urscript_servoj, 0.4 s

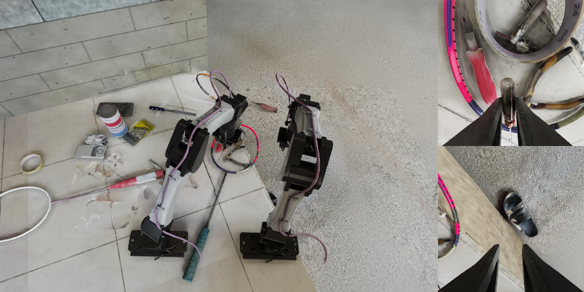R joints -14 108 84 -66 0 0, 339 -275 99, -1 0 -100, -24 -97 0, 24. L joints -31 134 112 -69 0 -9, 385 -40 47, -1 1 -100, -38 -93 0, 14. Camera -176 -6 970, 51 0 -86, 2 -100 2
servoj([-0.2421, 1.8912, 1.4668, -1.1554, -0.0029, -0.0009]) # right
rq_move(188) # right
servoj([-0.5380, 2.3442, 1.9492, -1.1956, 0.0005, -0.1496]) # left
rq_move(215) # left

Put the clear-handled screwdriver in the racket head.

rq_move(189) # right
servoj([-0.5392, 2.3562, 1.8863, -1.1129, 0.0047, -0.1601]) # left
rq_move(255) # left
